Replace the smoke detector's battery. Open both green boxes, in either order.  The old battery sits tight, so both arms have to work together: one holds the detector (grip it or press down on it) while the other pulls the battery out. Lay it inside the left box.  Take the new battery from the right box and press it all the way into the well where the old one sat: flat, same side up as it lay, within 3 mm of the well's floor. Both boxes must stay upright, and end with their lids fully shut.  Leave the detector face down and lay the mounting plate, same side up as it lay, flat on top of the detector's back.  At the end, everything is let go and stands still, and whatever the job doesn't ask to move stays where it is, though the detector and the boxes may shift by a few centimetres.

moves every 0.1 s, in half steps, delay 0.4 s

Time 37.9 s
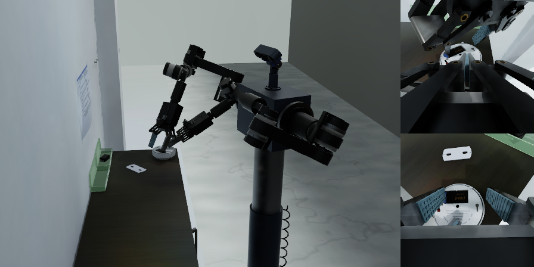C520 R453687718466582453428510569075 L466684725418553480476500597000 E500540

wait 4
R501502498
R499504497
R499504497
R501504498
R501504498500498500500
R499504497
R499506497
R501504498
R500504500
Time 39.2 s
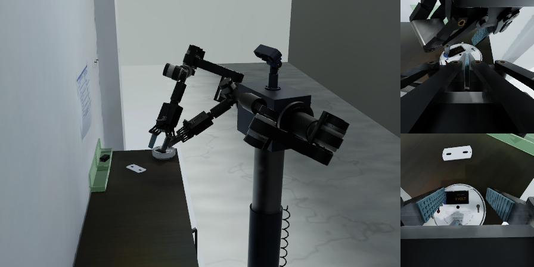C520 R453688717466581453428510568075 L466684725418553480476500597000 E500540

R500506500
R500504500
R500504500
R499506502
